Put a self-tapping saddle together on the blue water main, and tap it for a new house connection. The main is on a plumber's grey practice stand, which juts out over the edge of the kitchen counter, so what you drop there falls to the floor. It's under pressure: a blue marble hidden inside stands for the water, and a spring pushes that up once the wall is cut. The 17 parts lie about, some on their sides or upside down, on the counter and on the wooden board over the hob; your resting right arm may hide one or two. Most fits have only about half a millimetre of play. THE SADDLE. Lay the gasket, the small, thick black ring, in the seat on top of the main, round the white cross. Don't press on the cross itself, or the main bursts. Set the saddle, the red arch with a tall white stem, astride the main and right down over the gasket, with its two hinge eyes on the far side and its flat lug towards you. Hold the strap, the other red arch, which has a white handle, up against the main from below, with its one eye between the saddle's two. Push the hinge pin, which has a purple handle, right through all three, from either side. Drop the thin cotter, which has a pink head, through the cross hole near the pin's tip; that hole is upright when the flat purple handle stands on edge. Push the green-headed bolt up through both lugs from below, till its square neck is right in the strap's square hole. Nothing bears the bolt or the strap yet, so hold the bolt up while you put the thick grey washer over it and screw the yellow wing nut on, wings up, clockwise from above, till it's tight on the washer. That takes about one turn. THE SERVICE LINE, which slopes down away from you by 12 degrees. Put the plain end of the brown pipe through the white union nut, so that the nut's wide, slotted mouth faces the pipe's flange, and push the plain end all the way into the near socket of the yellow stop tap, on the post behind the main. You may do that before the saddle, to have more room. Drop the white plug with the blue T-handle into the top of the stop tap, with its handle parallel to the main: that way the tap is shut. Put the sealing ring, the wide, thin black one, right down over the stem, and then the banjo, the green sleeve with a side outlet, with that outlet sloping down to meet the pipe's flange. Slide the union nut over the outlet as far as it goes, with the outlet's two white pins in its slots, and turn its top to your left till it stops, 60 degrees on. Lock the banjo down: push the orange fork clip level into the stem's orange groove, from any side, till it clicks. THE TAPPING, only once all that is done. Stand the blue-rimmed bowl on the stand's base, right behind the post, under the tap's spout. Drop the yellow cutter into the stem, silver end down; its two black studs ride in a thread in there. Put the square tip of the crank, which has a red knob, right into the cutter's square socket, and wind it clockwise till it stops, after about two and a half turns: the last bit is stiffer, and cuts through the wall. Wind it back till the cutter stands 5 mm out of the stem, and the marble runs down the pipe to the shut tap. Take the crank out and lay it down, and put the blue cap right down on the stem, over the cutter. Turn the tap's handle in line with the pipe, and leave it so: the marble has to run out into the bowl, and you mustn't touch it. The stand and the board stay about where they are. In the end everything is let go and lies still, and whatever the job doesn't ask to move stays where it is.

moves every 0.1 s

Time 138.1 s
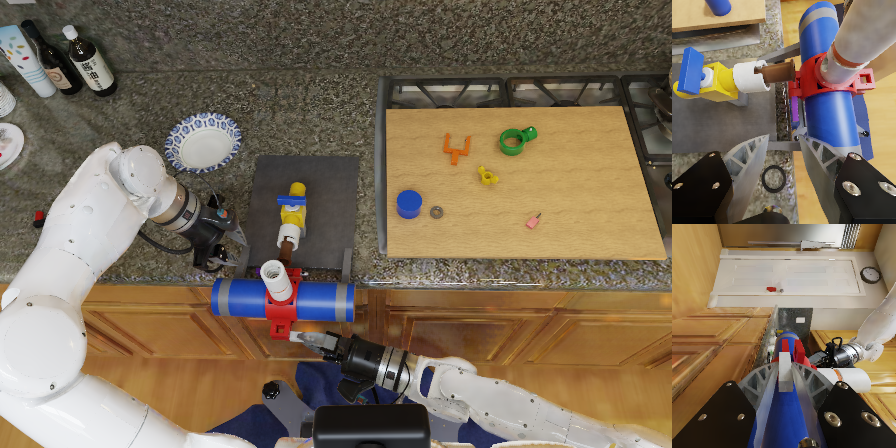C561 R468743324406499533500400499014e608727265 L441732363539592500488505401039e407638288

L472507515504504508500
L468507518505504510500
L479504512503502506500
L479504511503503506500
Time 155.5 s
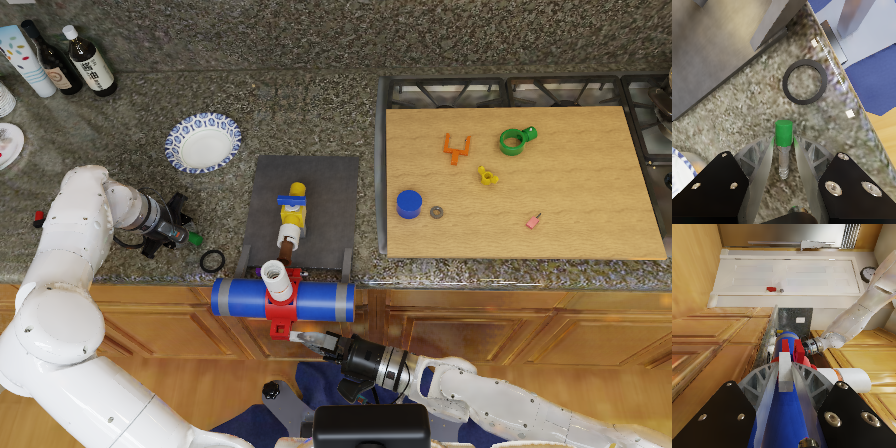C561 R468743324406499533500400499014e608727265 L404756387522595522451530418024e403653297

L500500499500500500476
L500500499500500500477
L499500500500500500477
L499501500500500500477
L499501499
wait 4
L499486499
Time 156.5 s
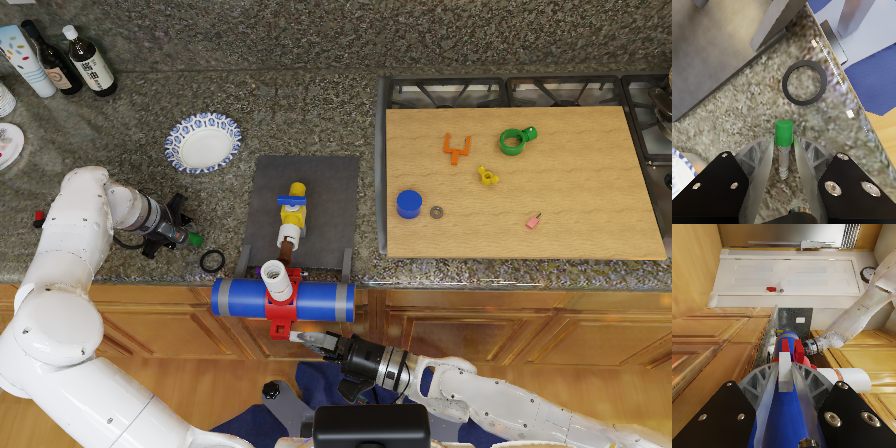C561 R468743324406499533500400499014e608727265 L404756386522595522451530418024e402653296

L499472499
L499471498505503502490
L497479494509506504490
L499488486511508504490
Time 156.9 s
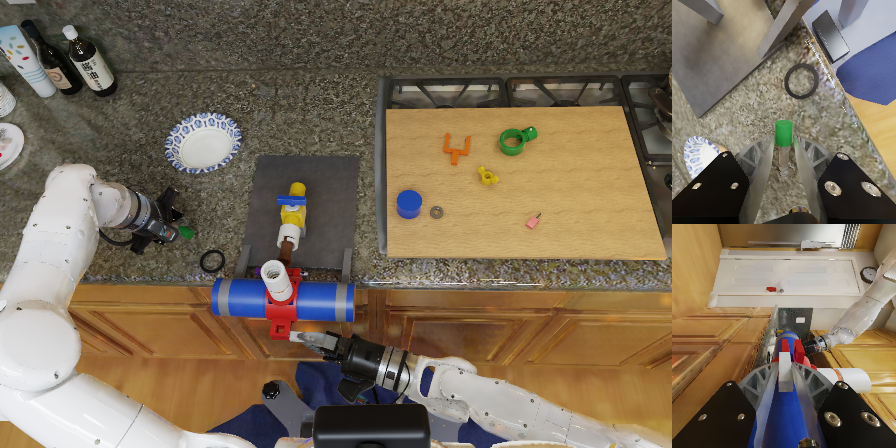C561 R468743324406499533500400499014e608727265 L402746385519594529445535424024e399649287

L499491484513510505490
L501494482514510505490
L502495483514511505490
L502495483514511504490
